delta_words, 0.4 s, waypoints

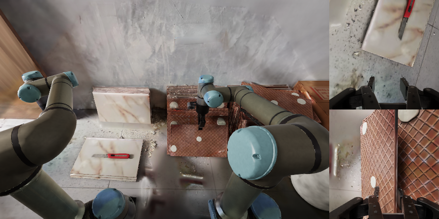R 199 782 561, -1 97 -25, 4 25 97, 34. L -615 712 522, 8 96 -28, 26 -29 -92, 49. Camera 930, -2 74 67, 100 3 0

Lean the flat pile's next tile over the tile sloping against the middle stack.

R right 1 down 2 away 17 tipaway 2 close 1 L tipaway 0 close 1
